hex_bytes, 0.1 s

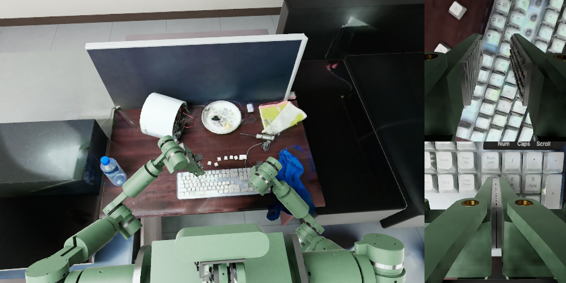R 203 1160 478, -2 97 26, 100 0 8, 0. L -49 1120 498, 32 94 12, 37 0 -93, 23. Camera 1201, 0 87 50, 100 0 0

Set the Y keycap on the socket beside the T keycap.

800800800800800800FFF8057B683883B7DF72EB4D
